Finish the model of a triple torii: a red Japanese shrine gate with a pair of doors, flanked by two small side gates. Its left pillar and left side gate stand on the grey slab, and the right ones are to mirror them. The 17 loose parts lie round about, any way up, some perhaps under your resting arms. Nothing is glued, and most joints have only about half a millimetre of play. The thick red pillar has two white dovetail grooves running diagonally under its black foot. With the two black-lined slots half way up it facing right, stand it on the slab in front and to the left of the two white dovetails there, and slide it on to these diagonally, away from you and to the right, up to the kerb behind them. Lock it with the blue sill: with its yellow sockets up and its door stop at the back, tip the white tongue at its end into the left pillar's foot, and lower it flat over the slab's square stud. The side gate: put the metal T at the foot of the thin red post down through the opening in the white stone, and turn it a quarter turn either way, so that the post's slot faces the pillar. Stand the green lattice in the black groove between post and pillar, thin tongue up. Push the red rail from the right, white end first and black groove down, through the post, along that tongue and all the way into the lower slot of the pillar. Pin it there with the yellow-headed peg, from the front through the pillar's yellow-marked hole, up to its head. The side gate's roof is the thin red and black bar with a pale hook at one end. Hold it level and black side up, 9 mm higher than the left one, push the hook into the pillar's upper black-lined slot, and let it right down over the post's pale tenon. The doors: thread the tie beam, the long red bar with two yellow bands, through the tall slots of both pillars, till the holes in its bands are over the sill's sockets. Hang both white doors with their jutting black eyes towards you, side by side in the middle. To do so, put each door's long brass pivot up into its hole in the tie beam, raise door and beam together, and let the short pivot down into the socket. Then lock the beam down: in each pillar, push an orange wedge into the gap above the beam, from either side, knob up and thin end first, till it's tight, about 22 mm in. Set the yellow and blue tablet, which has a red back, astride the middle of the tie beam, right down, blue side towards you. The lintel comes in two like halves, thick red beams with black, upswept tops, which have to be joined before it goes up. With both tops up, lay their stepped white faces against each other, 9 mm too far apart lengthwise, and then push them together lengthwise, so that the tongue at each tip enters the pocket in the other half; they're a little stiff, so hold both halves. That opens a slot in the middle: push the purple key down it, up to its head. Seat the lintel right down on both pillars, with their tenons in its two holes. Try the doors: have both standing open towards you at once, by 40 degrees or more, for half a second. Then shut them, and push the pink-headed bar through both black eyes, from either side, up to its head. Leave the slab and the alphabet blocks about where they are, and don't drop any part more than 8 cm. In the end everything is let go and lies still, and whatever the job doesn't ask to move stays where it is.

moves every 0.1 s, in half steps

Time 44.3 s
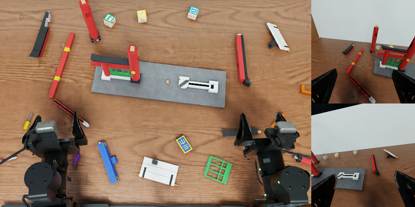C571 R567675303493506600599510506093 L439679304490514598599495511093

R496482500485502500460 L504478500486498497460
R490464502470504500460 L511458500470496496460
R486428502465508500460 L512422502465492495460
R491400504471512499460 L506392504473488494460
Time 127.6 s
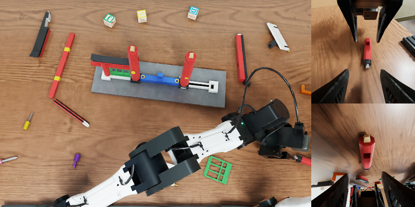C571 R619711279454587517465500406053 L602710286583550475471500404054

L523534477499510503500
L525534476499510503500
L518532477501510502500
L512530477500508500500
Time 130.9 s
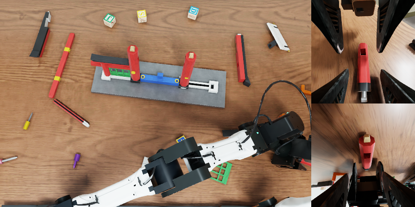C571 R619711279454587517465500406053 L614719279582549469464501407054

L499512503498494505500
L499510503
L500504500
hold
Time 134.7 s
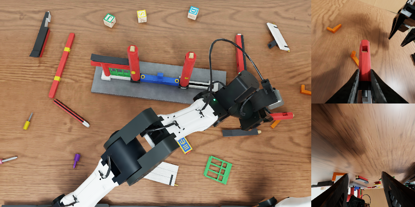C571 R619711279454587517465500406053 L584703309586551493509471405020

L414422508481484491490
L435426510487488490490
L433426507488488488490
L426432499486488487490
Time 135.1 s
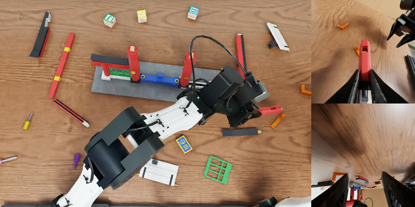C571 R619711279454587517465500406053 L574698311587549497517463409020

L409436495482484488490
L430440499487488490490
L430440495487488490490
L422444486486488488490
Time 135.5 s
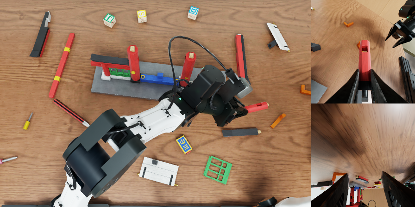C571 R619711279454587517465500406053 L563694311588547500524455414020

L406448484482486488490
L430452489487488490490
L430456484487488490490
L424462474486488488490
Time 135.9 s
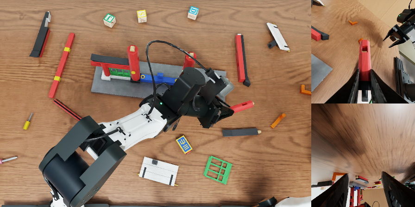C571 R619711279454587517465500406053 L552692309589545503530448420020

L407466470482486488490
L430464480489490489490
L433470474487490490490
L426476464486488488490
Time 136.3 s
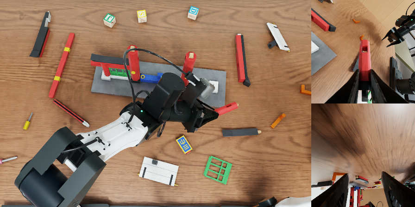C571 R619711279454587517465500406053 L541690307590543507534441427020

L410480458482484488490
L435478469487490490490
L438488468487490490490
L431502460487488490490
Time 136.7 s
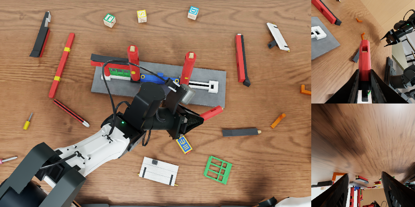C571 R619711279454587517465500406053 L531690303591541511538435434020

L425510456485488491490
L449500467490492491490
L472490481495498493490
R477488508504492505500 L486486487499500494490
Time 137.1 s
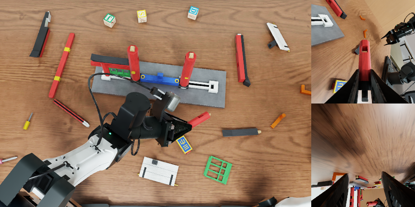C571 R619711278453587517465500406053 L525692299591540513540430440020

R454478513511482511500 L486486488502500495490
R433466522519474514500 L486486488
R420460532526468515500 L486486488
R426462531526472511500 L490488491
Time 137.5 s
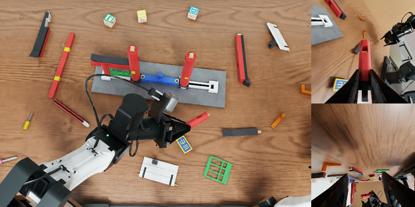C571 R610707280444581515475501403053 L523691299591539513539430440020

R426460531528472510500 L493494494
R419456530530472513500 L497500497
R427460527527474512500
R425462528530474513500
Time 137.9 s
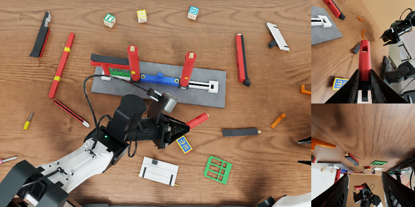C571 R600702283436575515488509401053 L523691298591538513538430440020

R417460529530472515500
R424464526527476512500
R423464529530474513500
R419462528530474515500
